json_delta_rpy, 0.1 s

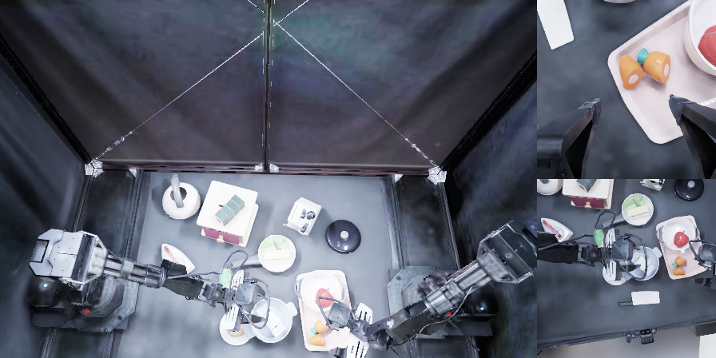R -111 -197 79, 1 50 -87, 91 -36 -20, 67. L -43 -7 108, -13 -82 -55, 99 -13 -5, 46. Camera -220 1 1242, 45 -1 -89, 2 -100 2

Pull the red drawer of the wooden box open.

{"left": {"position": {"x": 10.4, "y": 5.9, "z": -0.3}, "rotation": {"roll": 2.2, "pitch": 1.0, "yaw": 3.3}}}
